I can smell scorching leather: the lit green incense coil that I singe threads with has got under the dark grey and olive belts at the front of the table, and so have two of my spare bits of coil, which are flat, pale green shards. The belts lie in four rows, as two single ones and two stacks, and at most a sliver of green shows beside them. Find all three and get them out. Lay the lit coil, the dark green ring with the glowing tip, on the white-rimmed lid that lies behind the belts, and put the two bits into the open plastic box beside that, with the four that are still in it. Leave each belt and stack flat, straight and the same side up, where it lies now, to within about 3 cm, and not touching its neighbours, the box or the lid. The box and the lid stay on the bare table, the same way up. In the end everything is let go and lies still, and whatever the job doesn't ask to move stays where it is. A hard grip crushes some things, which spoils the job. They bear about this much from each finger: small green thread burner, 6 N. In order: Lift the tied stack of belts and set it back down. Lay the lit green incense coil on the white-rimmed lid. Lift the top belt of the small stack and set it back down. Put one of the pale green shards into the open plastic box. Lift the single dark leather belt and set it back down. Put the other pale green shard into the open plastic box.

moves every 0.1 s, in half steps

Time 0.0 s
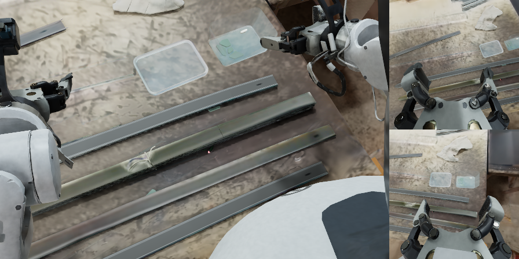C563 R558648382455561565584504554121e646648311 L447637339479552583597500524121e444648227

L513522498494512503492
L527542497488526505492
L532556492485530506484e475472468
L530560492484530507484e467464468
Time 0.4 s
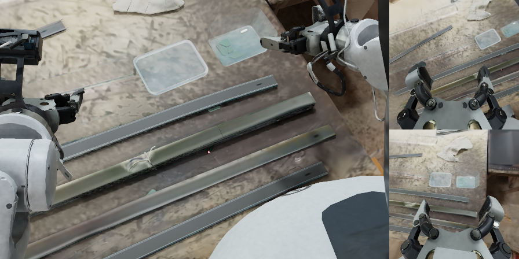C563 R558648382455561565584504554121e646648311 L452644339491557582600503509109e442646223

L528564491482532508484
L532562492483532506484
L532560492483532506484
L533560491483532506484e477472501
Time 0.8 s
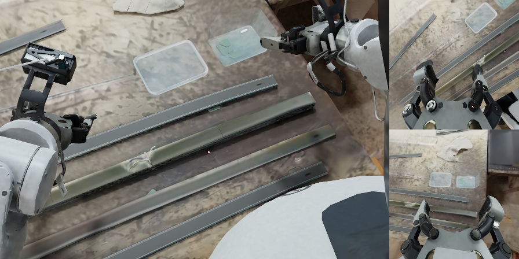C563 R558648382455561565584504554121e646648311 L461658336509568573598508481082e439642221

L531556494484532507484e476472507
L529558493484532507484
L532556495485532506484
L532556495484532507490
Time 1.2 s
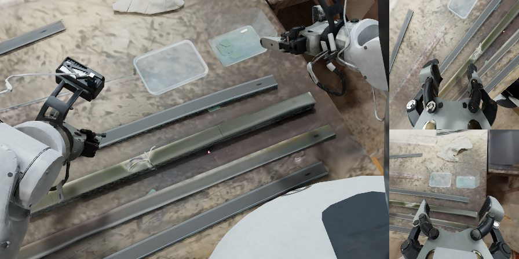C563 R558648382455561565584504554121e646648311 L467670335521576561590510457060e436639224

L535556494483532506500
L535556494484532505500e492492535
L534556496485532506500e491490536
L531556494484532507500
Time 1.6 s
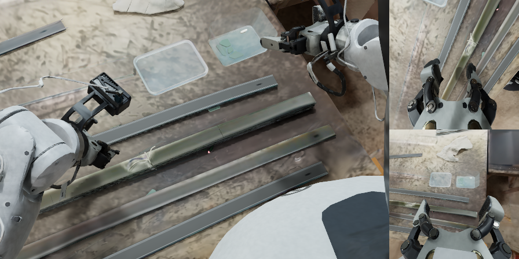C563 R558648382455561565584504554121e646648311 L474682333531584546576507436058e435639231

L534556496484532507500
L534552496485532506500
L522532498491518504500e497492530
L517526498491518504500e493486533
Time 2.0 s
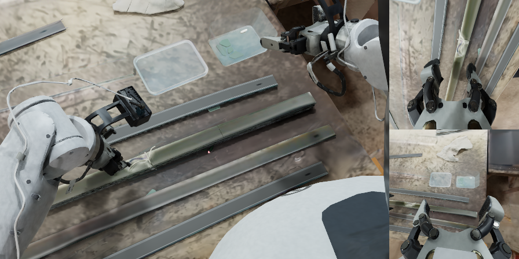C563 R558648382455561565584504554121e646648311 L480691332535588532562504422058e436640239

L515530497490524506500
L516526500491520504500
L516522500493512501500
L512520500495508502500e492482523
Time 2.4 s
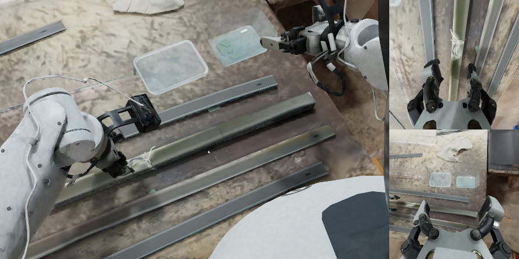C563 R558648382455561565584504554121e646648311 L483696331536591522552500415058e437639244

L510518499496508503500e487476520
L503512499498508503500
L505512498497506501500
L507512499497504501500
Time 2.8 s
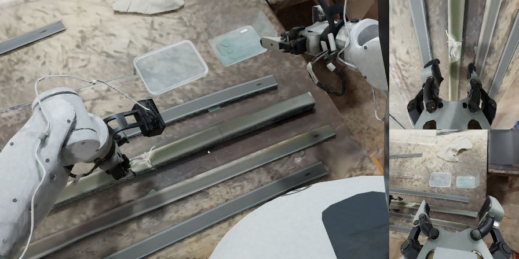C563 R558648382455561565584504554121e646648311 L485699331536591518548499412058e436637247

L507510499497506501500e494486515
L507510499497506501500e493482517
L500506500
hold
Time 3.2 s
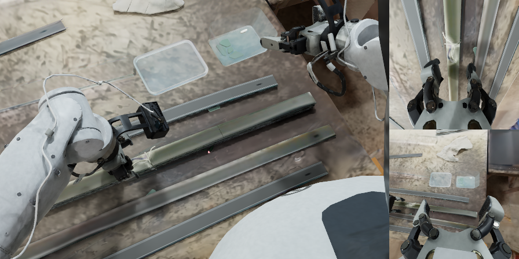C563 R558648382455561565584504554121e646648311 L486700330536592516546497411058e435635249

hold
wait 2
L499520502
L499536502
L505540496
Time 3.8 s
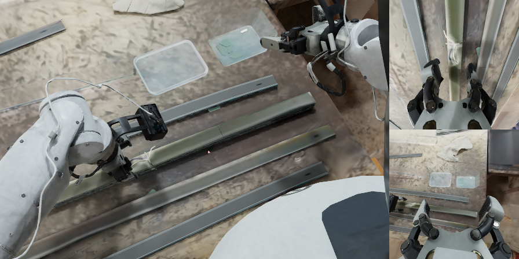C563 R558648382455561565584504554121e646648311 L485704331536592517546498411058e436636249

L505524496
L504518497
L503520499e497496505
L504520497500502500500e497494505
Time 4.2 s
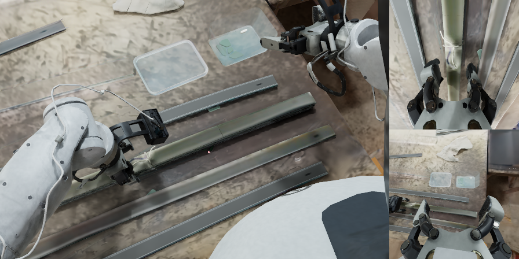C563 R558648382455561565584504554121e646648311 L486709331537592516546498411058e437637250

L497516498
L498514499
L501514498
L504514497
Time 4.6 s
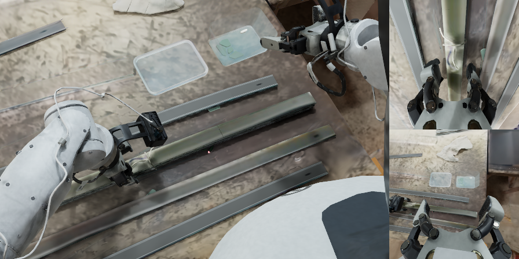C563 R558648382455561565584504554121e646648311 L485711331536592517545498411058e437637250

L504514497
L504510497e497494505
L504504497e495492504
hold
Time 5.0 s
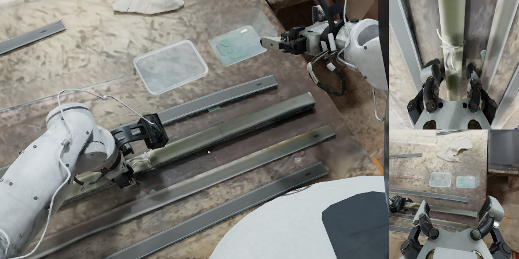C563 R558648382455561565584504554121e646648311 L486713331536592516545498411058e437636251

hold
hold
hold
R487520486496498495460 L498500499499500502492
R476540473490494492460 L498500499499500502492
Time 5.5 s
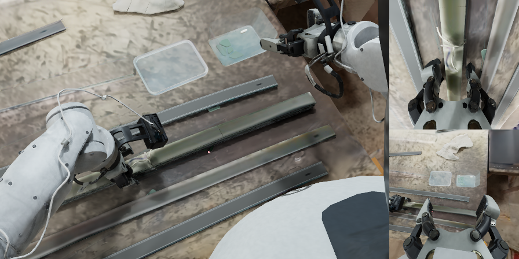C563 R557649381456562565584503554109e646648312 L486713331536592516545498411055e436636251

R465552464487492490460 L500500500500500500484
R465554464486494488465e494480531 L503500499500500500484
R465550464486492488477e497476535 L501500498500500500484
R470548467489492487490 L501500498500500500484
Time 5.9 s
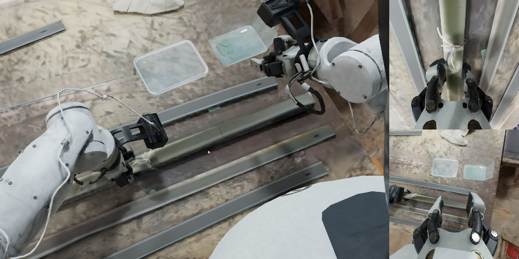C563 R550661373458572555581502559056e643646317 L486713331536592516545498411036e436636251

R468552466488492489500 L500500500500500500484e493488505
R465552464487492490500 L500502500500500500484e493486505
R467552465488494489500e477492529 L500484500500500500492
R465552464486492488500e475488532 L500466500500500500492
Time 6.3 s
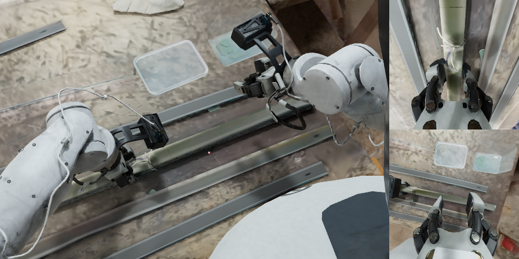C563 R543672365462580546578501563055e638647321 L486711330536592515545497411036e435634251

R468550466488492489500 L498458503502500501492
R467550465488494489500 L495456513
R466554463486492488500 L494452519
R467550465487492490500e467496523 L492452523
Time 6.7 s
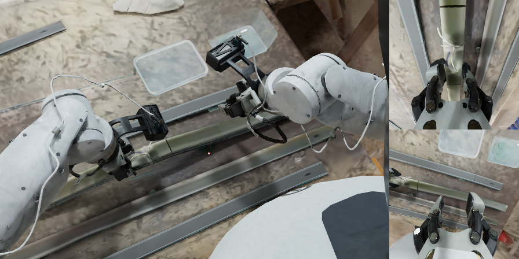C563 R537682358466587536575501567055e631648324 L485703331535592515545497411036e434632252

R469552469488492489500e470492525 L488472534
R475548475491494488500 L484490541
R477542476490496492500 L484498541
R481534480492496493500 L487496536
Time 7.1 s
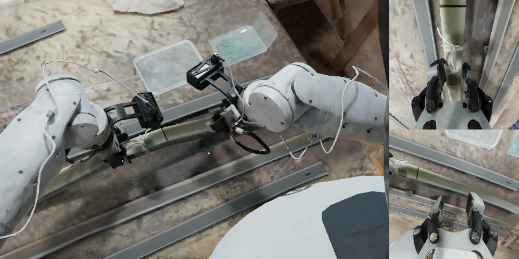C563 R532690353471591529572501569055e625648327 L482702336535592515545497411036e435631256

R490522490496496495500e490486517 L493494526e498482520
R491518491497498496500e494482519 L495498522e497482517
R495516497497498496500 L494504519
R493518492495498497500 L493508517
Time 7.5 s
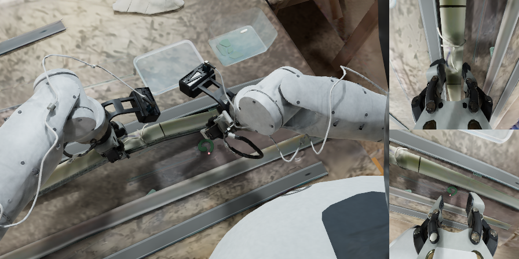C563 R530695351473593525571501571055e623646329 L481704340535592515545498411036e435629259

R494514494497498496500 L494506515
R495514493e494486515 L497504514
R494512494497498498500e495482518 L498504512
R498510499 L498502512e497482514
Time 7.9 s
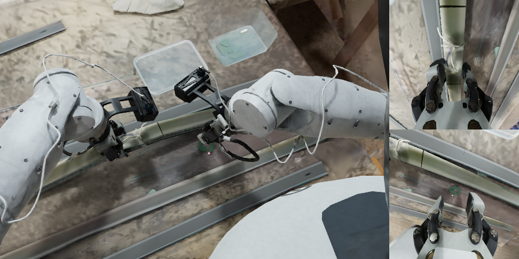C563 R529698350474594523570502571055e622645331 L480706342535592515545498411036e436630260

R498510499499498497500 L498502512e496480516
R496508495 L495498513
R497504498 L494498510
Re498490508 L498496508
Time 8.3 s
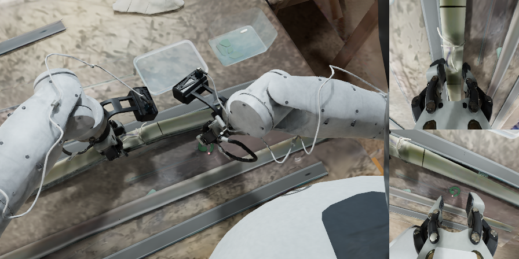C563 R529699349475594522570502572055e621645331 L480707342536592515545497411036e436628261

Re500490509 L498494508
L498494508
L498494508
L498494508
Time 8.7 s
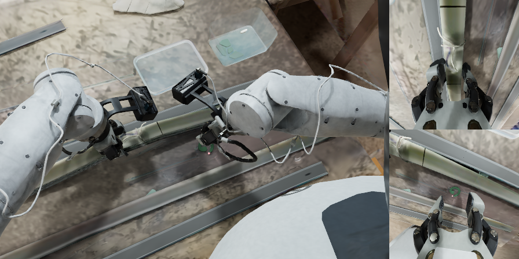C563 R528699349475594522569502572055e621644332 L480706343535592516545498411036e436628262

L499494506
L498496503
hold
hold
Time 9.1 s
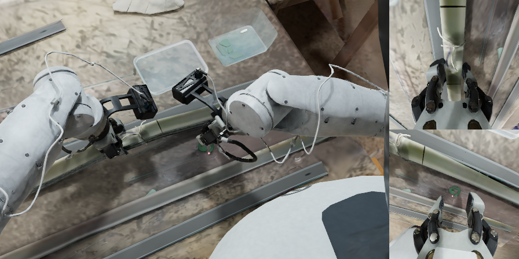C563 R528699349475594522569502572055e621644332 L480706343535592516545498411036e436628262

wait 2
R503526495498510499495
R504546493498516499495
R503550486498514499495
R500526491500506500500
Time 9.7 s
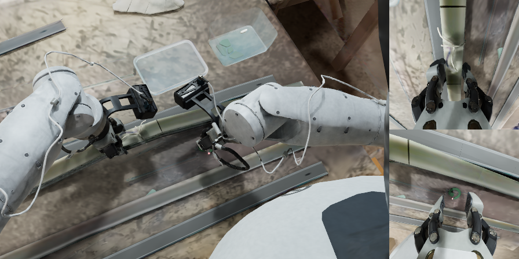C563 R529706348477594524576502565050e620647330 L480706343535592516545498411036e436628262

R498520495
R498522499
R499526497
R497520496
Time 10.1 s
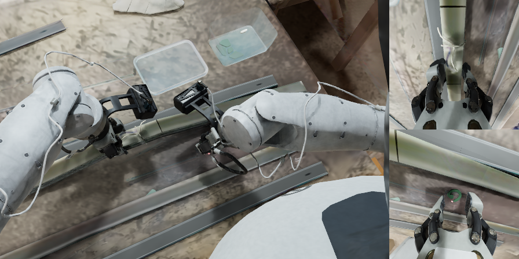C563 R529710348477594525576501565050e620649328 L480706343535592516545498411036e436628262

R497516496
R497514496
R497512496
R497512496
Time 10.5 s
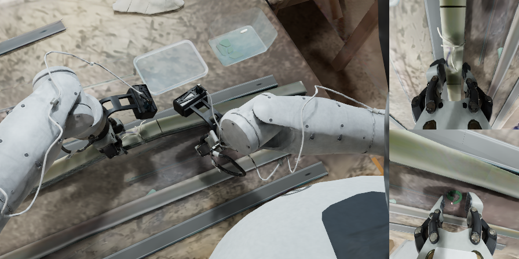C563 R529713348477594525576501565050e620650327 L480706343535592516545498411036e436628262

R497512496
R497508496
R497504496
R500504496
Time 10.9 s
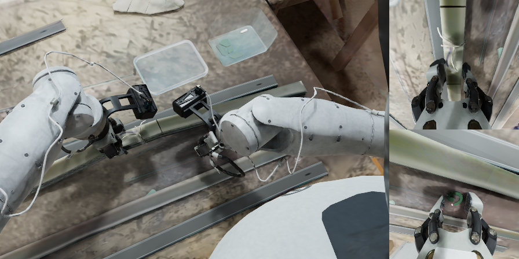C563 R529714348477594525576501565049e620650327 L480706343535592516545498411036e436628262

R500504496
R500504496
R500504496
R500504496
R500504496
R500504496
R500504496
R500504496
R500504496
R500504496
R500504496
R500504496498500499495
R500502496498500499495
R502502497498500499495
R503502499498500499495
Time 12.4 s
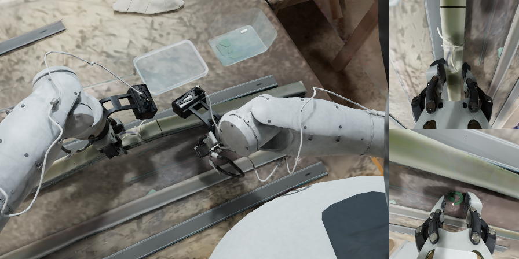C563 R529714348477594524576502565044e620650327 L480706343535592516545498411036e436628262

R503502499498500499495
R503502499500500500495
R503502499500500500495
R503502499500500500495
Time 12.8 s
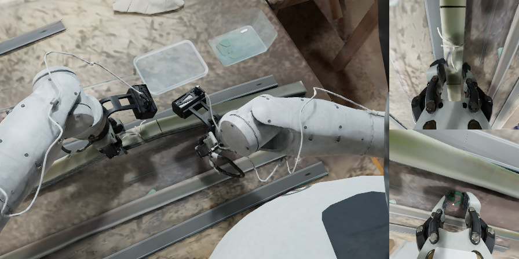C563 R528714348477594524576502565040e620650327 L480706343535592516545498411036e436628262

R503502499500500500495
R503502502499500497495
hold
hold
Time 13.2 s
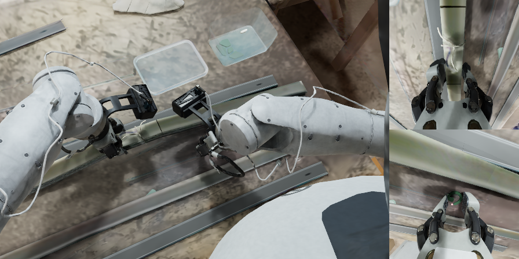C563 R529714348477594524576502565035e620650327 L480706343535592516545498411036e436628262

R501472498
R501440498
R493416505
R491414509
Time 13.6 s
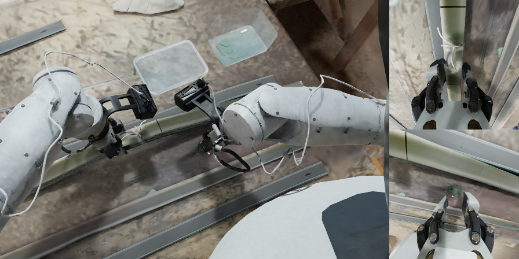C563 R530704347479595522576501565034e620646330 L480706343535592516545498411036e436628262

R492446507
R492476507
R496492503
R496492503
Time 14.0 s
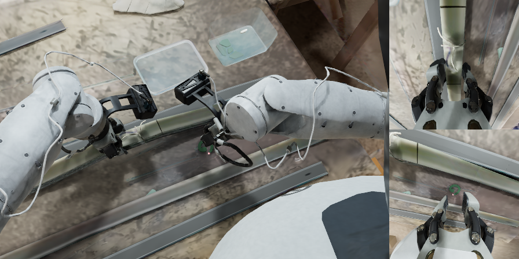C563 R529700348478595523576501565034e620644332 L480706343535592516545498411036e436628262

R496492503
R496494503
R497496501
hold
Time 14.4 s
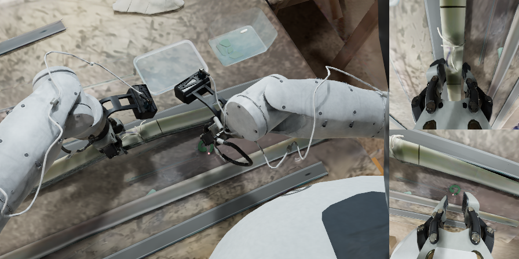C563 R529699348478595524576501565034e620644332 L480706343535592516545498411036e436628262

hold
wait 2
R498522499501500503514
R498542499501500503514
R503536495498500499509
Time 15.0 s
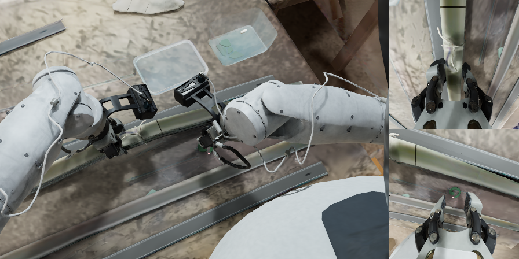C563 R529703348477594525576502565046e620646330 L480706343535592516545498411036e436628262

R500532496
R497534496
R501536494
R501526494
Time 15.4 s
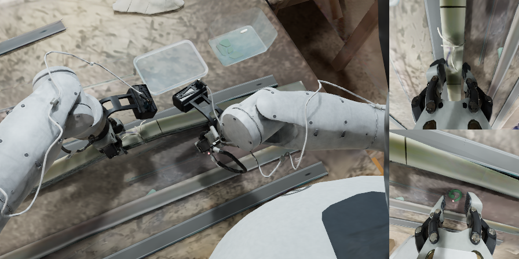C563 R528708348476594525576502565047e620648329 L480706343535592516545498411036e436628262

R502522497
R502520497
R502518497
R500516496
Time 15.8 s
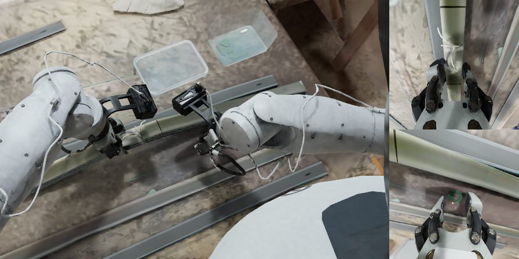C563 R528712348477594525576502565047e620650327 L480706343535592516545498411036e436628262

R500516496
R500516496
R500516496e500514484
R502512497e501512487
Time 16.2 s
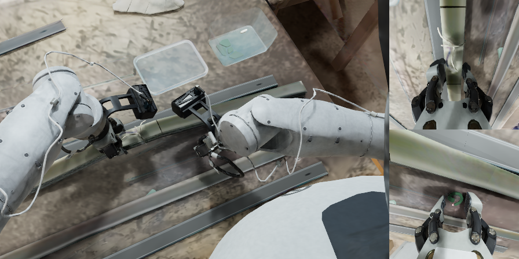C563 R528714348477594525576502565047e620651326 L480706343535592516545498411036e436628262

R502506497
R502504497
R502504497
R502504497
R502504497
R501504498
R501504498
R501504498
R504504497
R504504497
R503504499
R503504499
R505506498
R508508498
R508508498
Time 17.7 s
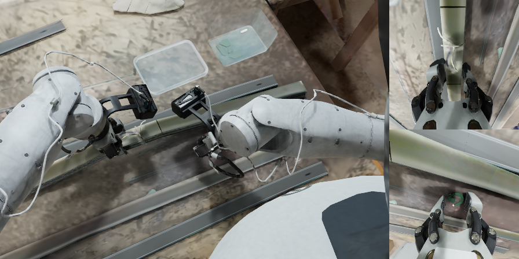C563 R528714348476594525576502565047e620652325 L480706343535592516545498411036e436628262

R508508498
R508508498
R508508498
R508508498
R508508498
R508508498
R508508498
R508508498
R508508498
R508508498
R508508498
R508508498
R506502497
R505496498
R505498498
hold
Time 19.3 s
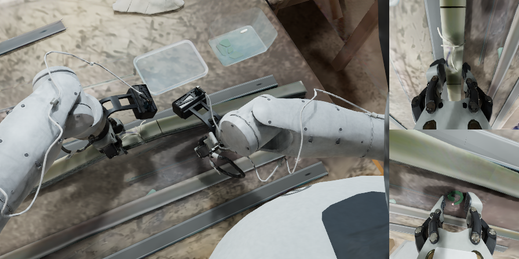C563 R529714348477594524576502565047e620651325 L480706343535592516545498411036e436628262

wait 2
R502498501502500501495
R502498501502500501495
R499498502500500500495
R499500502500500500495
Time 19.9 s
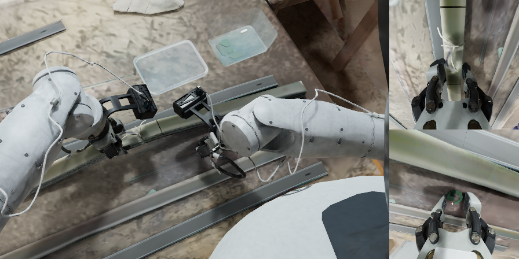C563 R529714348477594524576502565042e620651325 L480706343535592516545498411036e436628262

R499498502500500500495
R498498499500500500495
R498500499500500500495
R498500499500500500495
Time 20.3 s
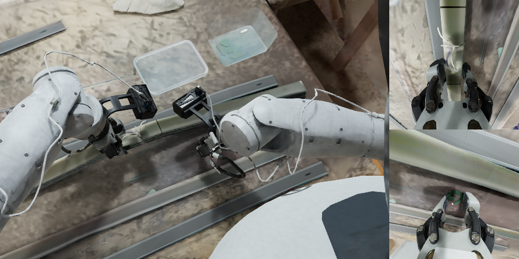C563 R529714348477594524576502565035e620651325 L480706343535592516545498411036e436628262

hold
hold
hold
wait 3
R502470501
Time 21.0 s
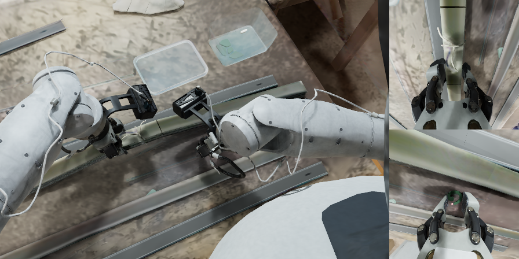C563 R529713347477594524576502565033e620651326 L480706343535592516545498411036e436628262

R502440501
R497422505
R497422505
R499452506
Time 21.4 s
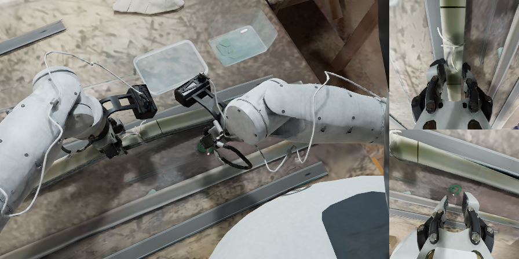C563 R529700347477594524576502565033e620646330 L480706343535592516545498411036e436628262

R499484506
hold
hold
hold
R500520500502500501513
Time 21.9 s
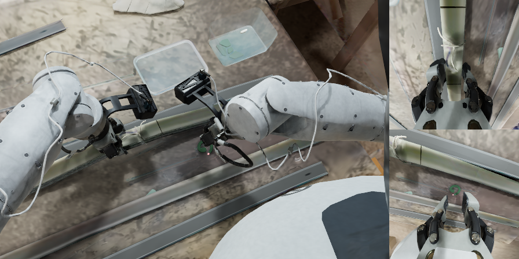C563 R529699348477594525576502565035e620646331 L480706343535592516545498411036e436628262

R500540500502500501513
R502532497498500499509
R501528494
R497530496
